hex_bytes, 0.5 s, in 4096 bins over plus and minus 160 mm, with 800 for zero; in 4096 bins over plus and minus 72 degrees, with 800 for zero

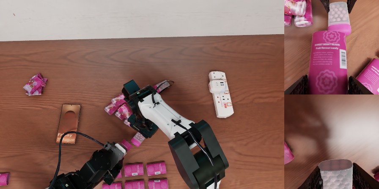R 8 866 243, -3 99 -14, 78 -7 -62, 34. L -86 840 149, 44 72 54, 76 3 -65, 42. Camera 920, 0 91 42, 100 0 0

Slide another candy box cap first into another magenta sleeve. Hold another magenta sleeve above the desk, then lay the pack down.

7EF7F77F67FB8047F6AD17EE8078048077FE7FC9EA
